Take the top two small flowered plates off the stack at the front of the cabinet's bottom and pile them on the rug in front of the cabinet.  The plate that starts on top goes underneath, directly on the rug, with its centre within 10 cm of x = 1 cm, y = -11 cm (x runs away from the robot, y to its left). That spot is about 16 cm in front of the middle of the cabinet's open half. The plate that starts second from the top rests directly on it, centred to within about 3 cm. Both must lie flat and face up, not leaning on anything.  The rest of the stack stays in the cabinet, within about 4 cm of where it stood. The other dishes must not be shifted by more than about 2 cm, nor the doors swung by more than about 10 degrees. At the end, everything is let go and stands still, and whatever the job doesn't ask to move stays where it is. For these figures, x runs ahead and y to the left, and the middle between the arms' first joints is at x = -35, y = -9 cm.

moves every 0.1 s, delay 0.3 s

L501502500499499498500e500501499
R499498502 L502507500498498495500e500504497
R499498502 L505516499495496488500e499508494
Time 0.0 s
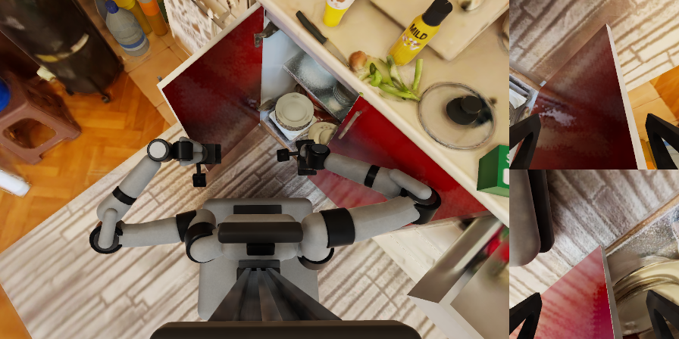C574 R548760333500600500498500600089e601672277 L456739333498596528400499498089e398704259

R500498502 L507523499492492482500e499513490
R500498502 L509526500491489477500e499517487
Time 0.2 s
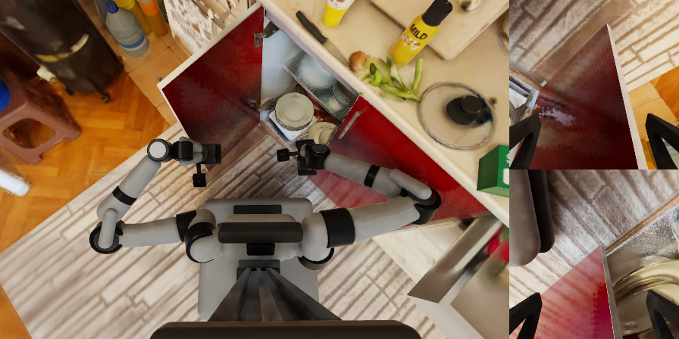C574 R548760333500600500498500600089e601672277 L456739332500596527400501498089e397705259

R499499502 L512527499490487473500e500520485
L514528499489485470500e501524482
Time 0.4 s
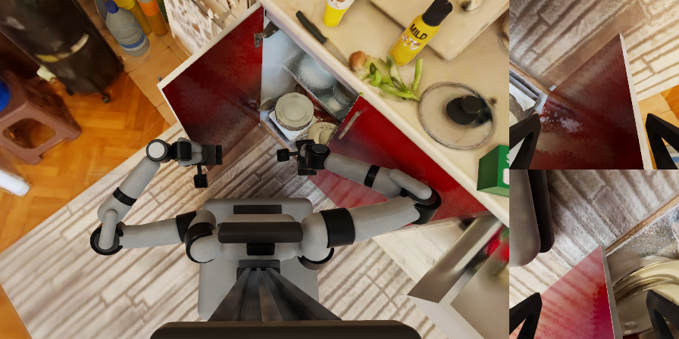C574 R548760333500600500498500600089e601672277 L458743331510597522401511495089e397707258

L517524502491484468500e503525481
L519519504493483467500e505526480
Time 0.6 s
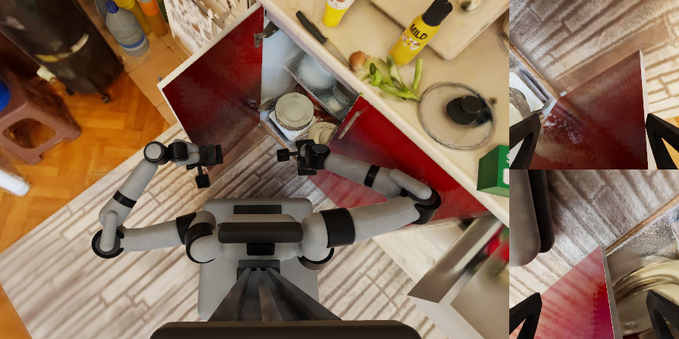C574 R548760333500600500498500600089e601672277 L461749331527595516405529486089e397710255

L518517504492481467500e507526479
L517515504493480467500e509526478
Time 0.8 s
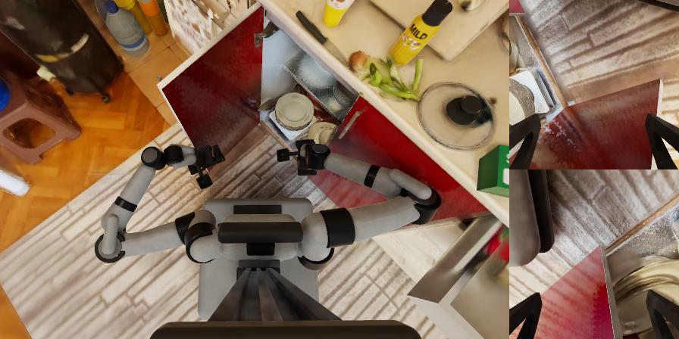C574 R548760333500600500498500600089e601672277 L465755330547588512417548473089e398715251

L516512505494480469500e511525479
L513512504494481471500e512523480
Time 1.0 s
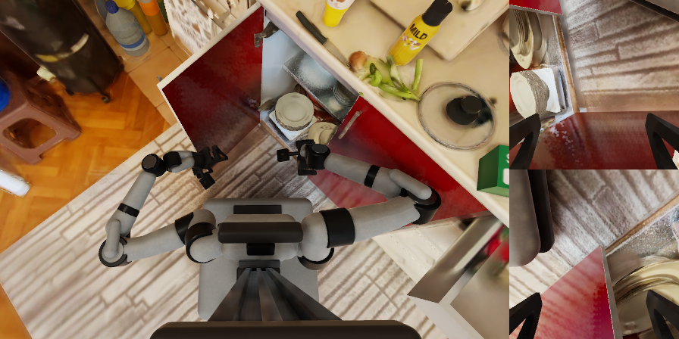C574 R548760333500600500498500600089e601672277 L469759331566574514435565460089e399720247

L511509505496483474500e512521483
L507508505496484478500e512518485
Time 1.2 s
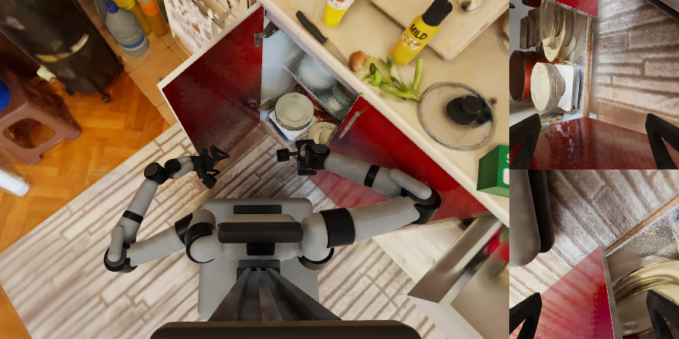C574 R548760333500600500498500600089e601672277 L472761332579557521459576449089e401726243

L504506505497486483500e510514487
L502504504498489488500e508510490
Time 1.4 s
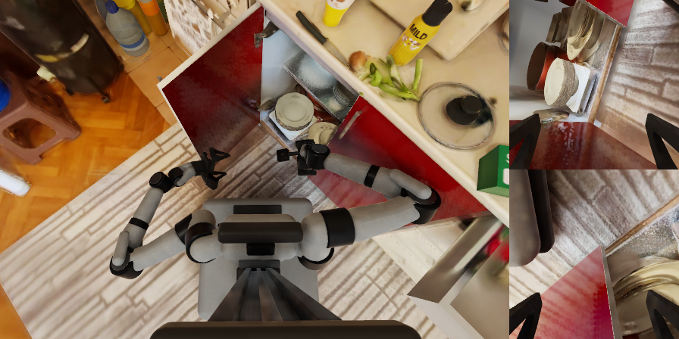C574 R548760333500600500498500600089e601672278 L476763332587540529483580442089e403730239

L501504502498494494500e505506494
L499504502499497499500e502502497
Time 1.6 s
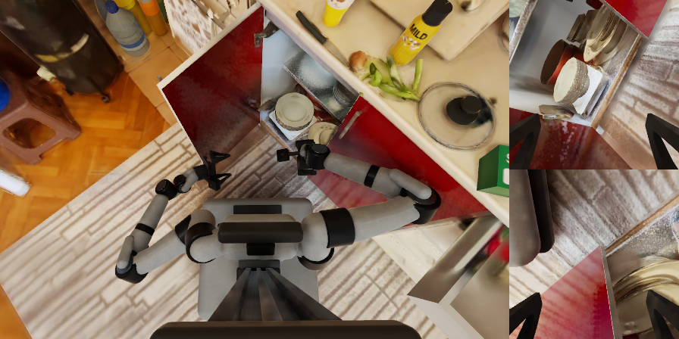C574 R548760333500600500498500600089e601672278 L477764333589527538502579439089e406734236

L498503502
L498503501
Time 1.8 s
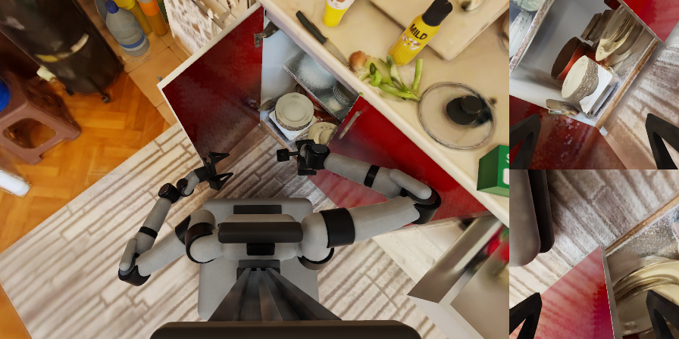C574 R548760333500600500498500600089e601672278 L478764333588520543512578438089e407735235

L499503501
L499503501
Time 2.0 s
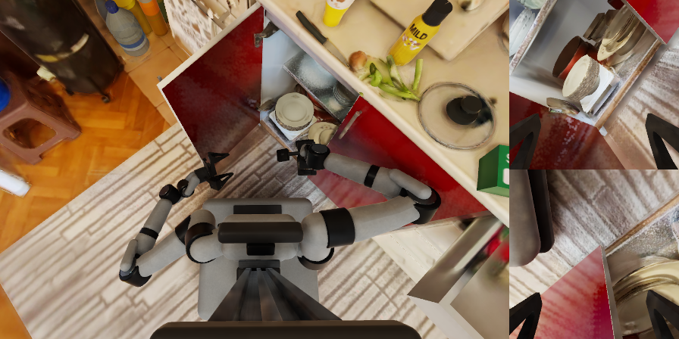C574 R548760333500600500498500600089e601672278 L478764334588519544514577438089e408736234

hold
hold
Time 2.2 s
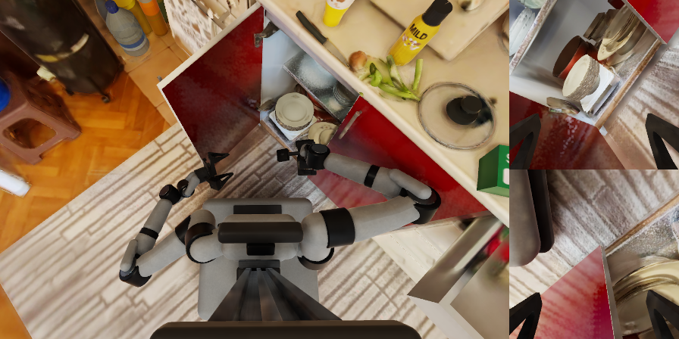C574 R548760333500600500498500600089e601672278 L478765334588519544514577438089e408736234

L506503507503499503460
L513505514505498505460
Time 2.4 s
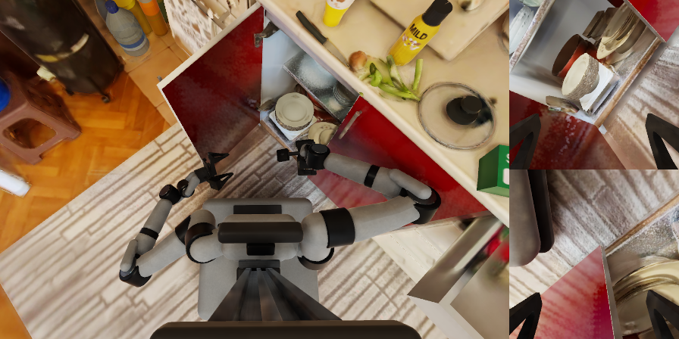C574 R548760333500600500498500600089e601672278 L477765334587520544514577438089e408736234

L524505525508498508460
L530505535512498511474
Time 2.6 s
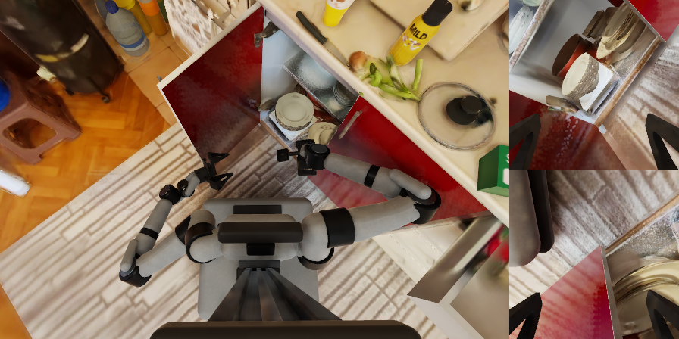C574 R548760333500600500498500600089e601672278 L478766334587521545513577438082e407736235

L533503540514498513489
L532502544514496512500
